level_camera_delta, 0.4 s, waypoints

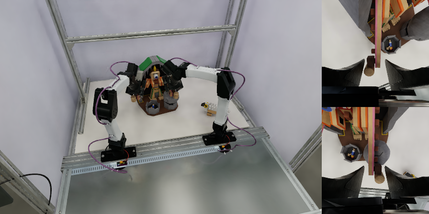R 67 821 1021, -16 80 58, 95 -4 32, 64. L -156 834 997, 18 80 58, 96 -2 -27, 65. Camera 999, 0 69 73, 100 0 0

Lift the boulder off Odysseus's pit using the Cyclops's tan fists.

L502493506503500500499
